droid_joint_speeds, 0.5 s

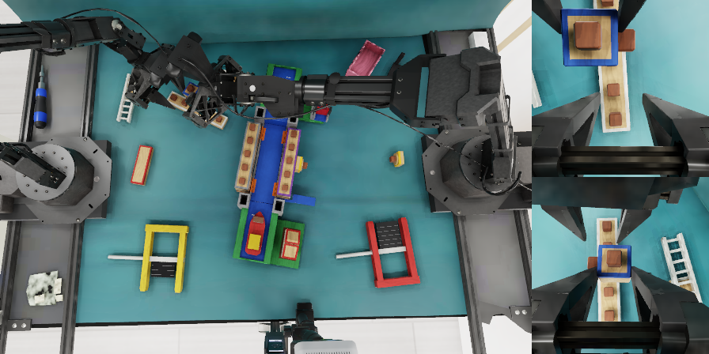R joints -13 37 -17 -25 32 35, 176 152 108, 34 57 -75, 86 -50 1, 30. L joints 56 6 40 -38 51 114, 193 217 50, -27 -40 -88, -85 52 2, 40. Camera -164 7 800, 21 0 -98, -2 -100 0

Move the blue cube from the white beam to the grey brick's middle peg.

[0.00, 0.00, 0.00, 0.00, 0.00, 0.00, 0.76, 0.00, 0.00, 0.00, 0.01, 0.00, -0.01, 0.34]
